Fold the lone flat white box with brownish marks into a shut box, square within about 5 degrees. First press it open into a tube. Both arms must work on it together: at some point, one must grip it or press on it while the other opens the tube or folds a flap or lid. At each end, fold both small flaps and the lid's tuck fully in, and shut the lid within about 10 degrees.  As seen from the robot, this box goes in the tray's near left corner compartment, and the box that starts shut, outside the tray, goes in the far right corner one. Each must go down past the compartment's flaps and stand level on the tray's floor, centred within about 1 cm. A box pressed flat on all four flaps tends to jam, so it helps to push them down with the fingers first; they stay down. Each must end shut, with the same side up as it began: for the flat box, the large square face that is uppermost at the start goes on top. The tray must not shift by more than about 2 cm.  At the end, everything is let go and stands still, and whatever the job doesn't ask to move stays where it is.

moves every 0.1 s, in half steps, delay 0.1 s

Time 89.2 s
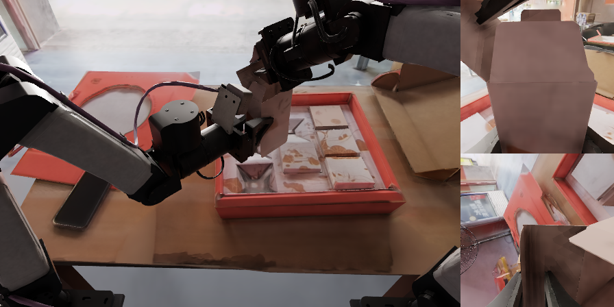C546 R510575381451562561539579452016 L515593372575504566566498425042

R519488477 L484512518496490502500
R527478471498500498505 L487506512496492500500
R532468464500500500505 L493502509
R532466462 L502498498502500498500
R530470466504500503500 L511494489504506498500
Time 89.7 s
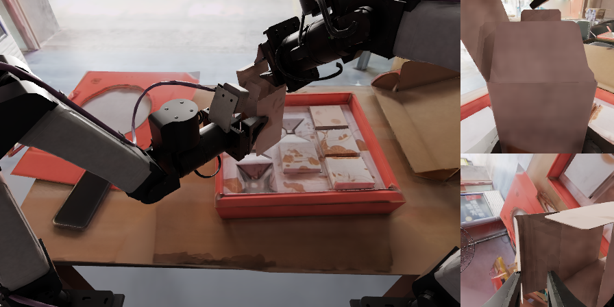C546 R513572376451563560540578451020 L512595375571506570570498429042

R521482477 L512494486504508498500
R520492479 L516492482504510498500
R520500479 L518492480504512498500
R521502477498498500500 L519492477506514499500
R521500477 L521490475506514499500
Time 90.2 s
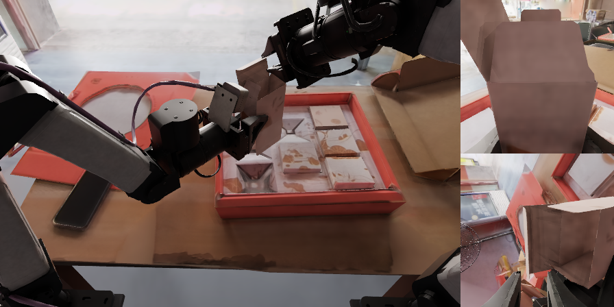C546 R516568373450561562539579453020 L512594375572505570570498428042

R519498477 L523488473508516497500
R517498478500498502500 L525488473508516497500
R518500480 L523488475508516497500
R514504484 L521492475506514499500
R511504489 L519496477504512500500
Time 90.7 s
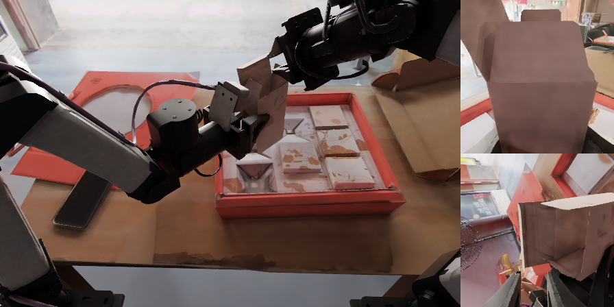C546 R517566370450560562538580454020 L513593374573503568568499427042

R509508493 L518498480504512500500
R509508493 L518498480504512500500
R509508493 L518498480504512500500
R509508493 L516500482502510500500
R507504493 L511504489500506502500
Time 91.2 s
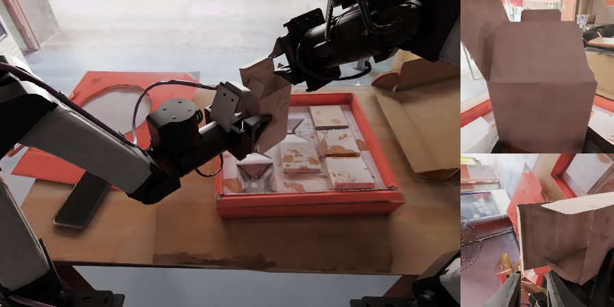C546 R518567370450560562538580453020 L515592372576502565565500424042

R503500496 L503506496
L500506500
L500506500
L500506500
L498506502
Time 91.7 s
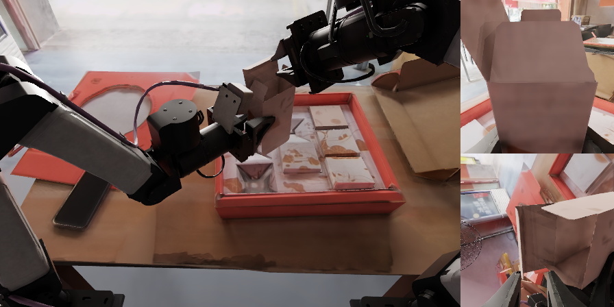C546 R519567369449560561538580453020 L516592371577502564564500423042

L498506502
L498506502
L498506502
L498504502
hold
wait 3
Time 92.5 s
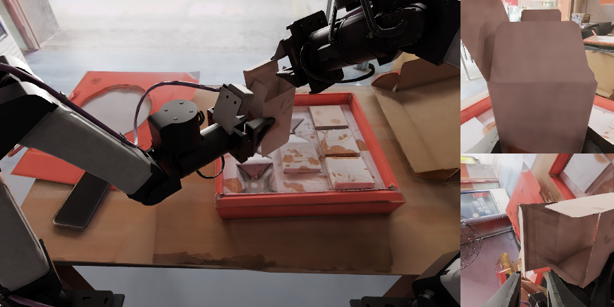C546 R519567369449560561538580453020 L516592371577503564564500423042

hold
R528504495502500500495 L500498500524500517500
R555508487500500500495 L500500500547500537500
R579520484502500500492 L500498500567500552500
R579524484502498502493 L500498500576500561500
R569544489502494502495 L500500500581500565500
R556552499502490502495 L500498500583500566500
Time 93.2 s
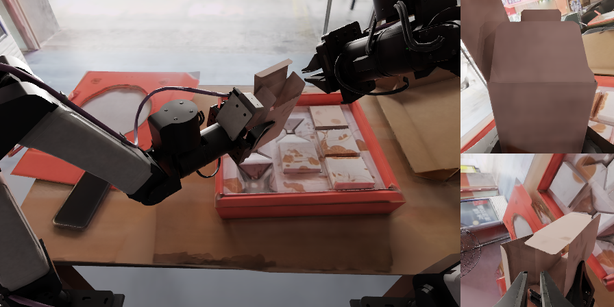C546 R535573367453561563536579451007 L516592371577502564557543430043

R522546515502490502495 L500500500560500549500
R489530528506488503500 L500500500538500532500
R465514528508488503500 L500500500520500516500
R459514525508492503500 L500500500511500507500
R453512510506494503500 L500498500504500503500
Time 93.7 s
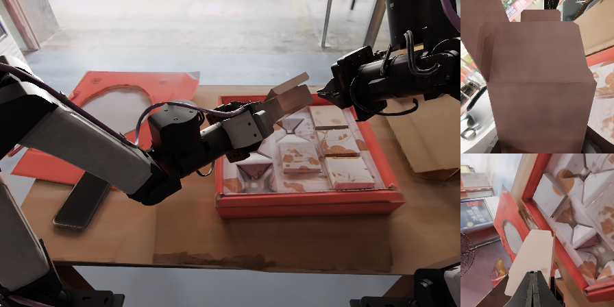C546 R538582370451562561538578451000 L516593371577502564545570444043

R452508500506498503500
R455506497
R460504499502504504500
R474500503502506504500
R487498510502506504500
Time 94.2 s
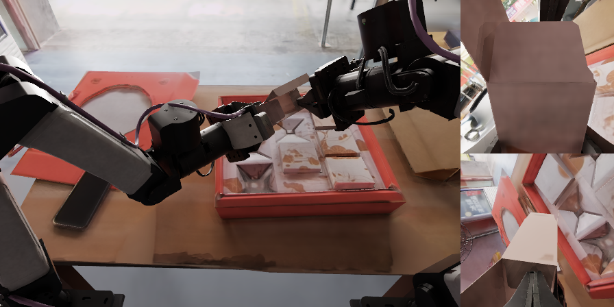C546 R529585368448561560540579454000 L516593371577502564544571445043

R495500511502508502500
R497500510500506502500
R497500508
R495498507
R501482488
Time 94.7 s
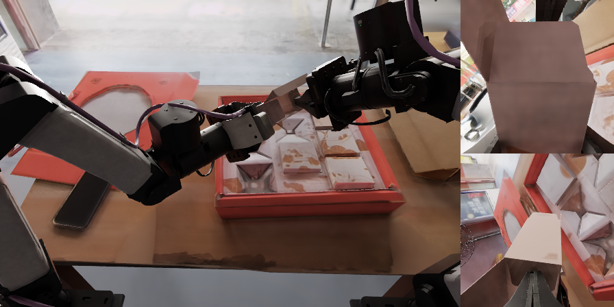C546 R530585368449560561538580454000 L516593371577502564544571445043

R504464467
R497454446
R490444433
R472456435
R465476444
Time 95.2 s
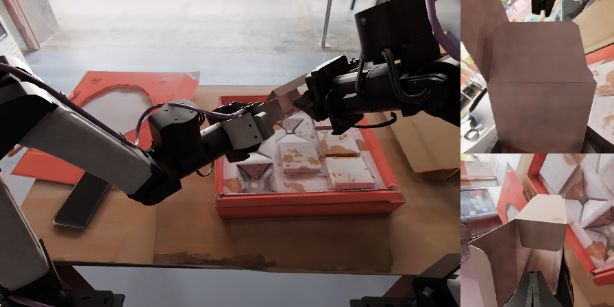C546 R526578359446559561538581456000 L516593371577502564544571445043

R466504470498508496500
R473516495498510498500
R491522521500512498500
R496526533500510500500
R502522532
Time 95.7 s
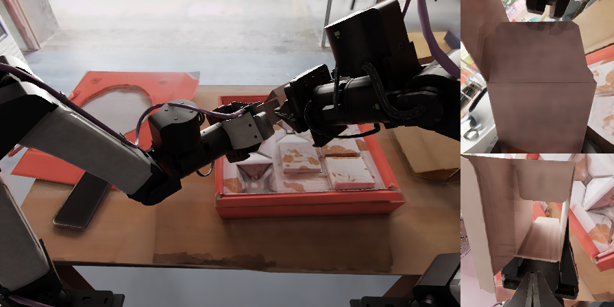C546 R519582356448561560539580454000 L516593371577502564544571444043

R504514530
R505508528
R503508524
R500508514
R497506508
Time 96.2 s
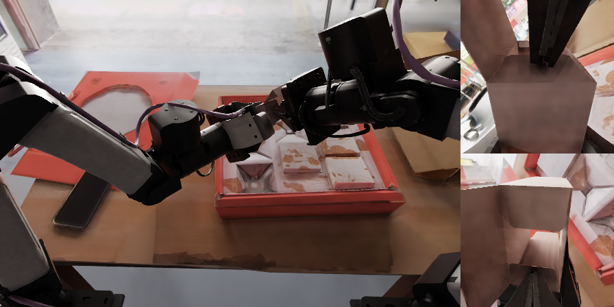C546 R520584361450560563537580452000 L516593371577502564544571444043

R496502502502494498500
hold
hold
R500500500
R517482492
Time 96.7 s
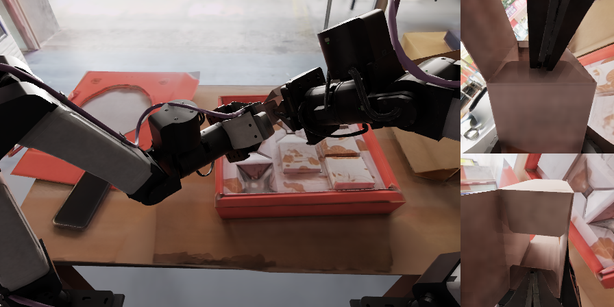C546 R519585361450560562538580454000 L516593371577503564544571445043

R534464484
R559444471
R574420461
R554434467
R529466472
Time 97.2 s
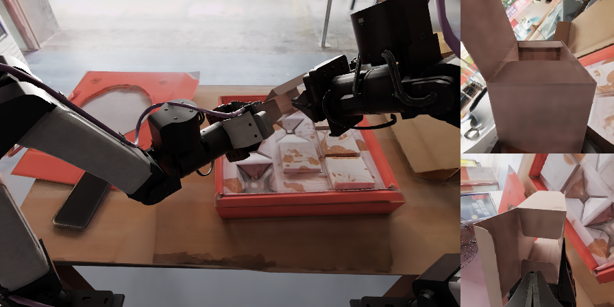C546 R530574360450557565535582455000 L516592371577502564544571445043

R507500479494494497500
R502510484492496497500
R503504488496498499500
R503500490
R503498494
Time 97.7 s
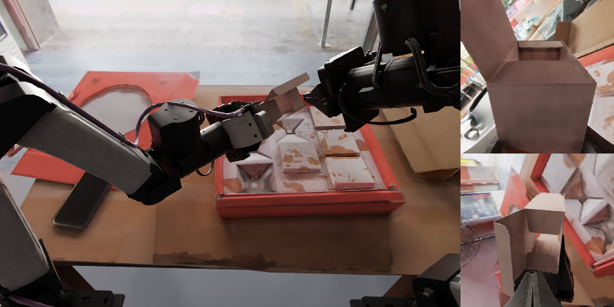C546 R531575357450560563538580454000 L516592371577502564544571445043

R501496494
R500492496
R500490498
R500490500
R498492500
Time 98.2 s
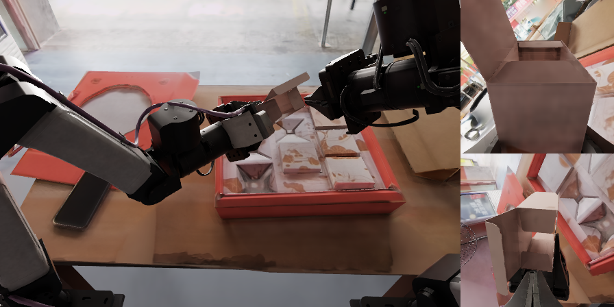C546 R531575357450560562538580453000 L516592371577502564544571445043

R498494500
R498496500
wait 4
R490472513
R479448525
R472432532
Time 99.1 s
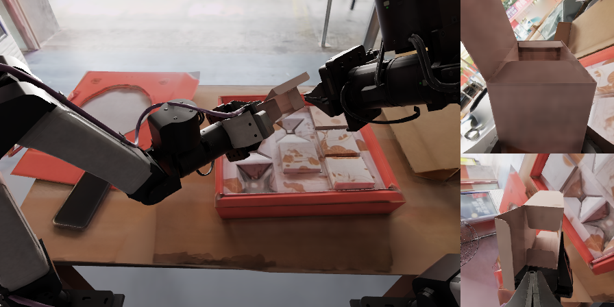C546 R529570358448558563537581455000 L516592371577502564544571445043

R470456534
R474486533491502495500
R474528537489504493500
R473554542491504493500
R487564526493504495500
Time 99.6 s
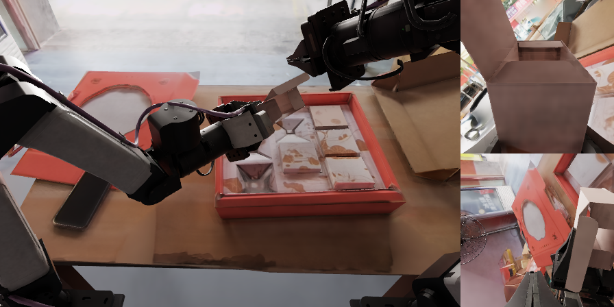C546 R522563365447559561538581456000 L516592371577502564544571445043

R499562512498506498500
R512552499498506498500
R519534492
R521518489502506502500
R523522487502506502500
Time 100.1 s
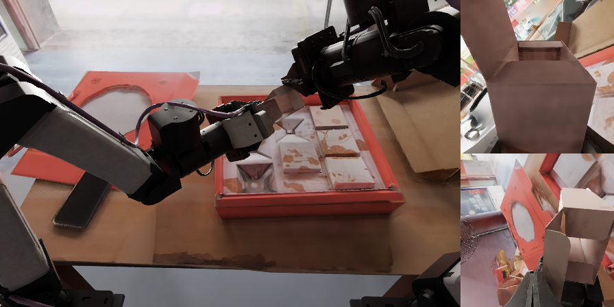C546 R523571364448560561539580455000 L516592371577502564544571445043

R523536489
R521544491
R518548498
R514548500
R511548505
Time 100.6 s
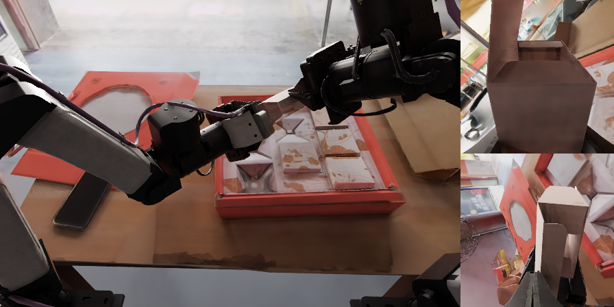C546 R525576360448560561539580455000 L516592371577502564544571445043

R507546507
R502542516
R498540520
R497536523
R497536523
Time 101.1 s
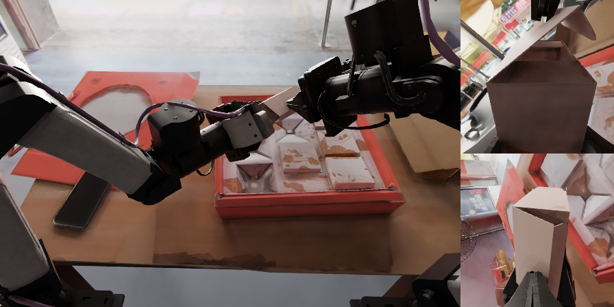C546 R524581361447559561539581455000 L516592371577502564544571445043

R500534518
R504528514
R507526509498506498500
R507526509496506499500
R509526507496506499500
